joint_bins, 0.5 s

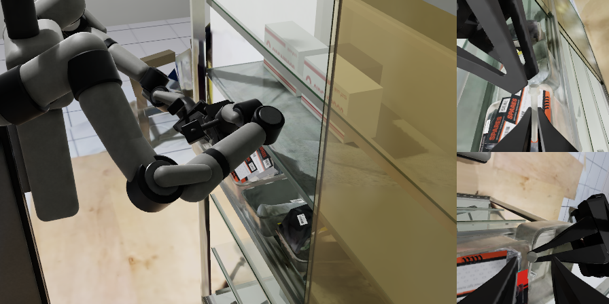R joints -25 41 -26 -108 -20 -73 -74, 364 -33 194, -16 61 -78, -18 75 63, 30. L joints -25 64 -57 -123 -7 -14 -14, 373 0 164, 30 -88 -37, -77 1 -64, 5. Camera -1 -1148 892, 29 80 -53, 94 -34 0

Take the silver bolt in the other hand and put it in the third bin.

132 121 128 130 121 126 128 85 128 128 128 128 128 128 128 0
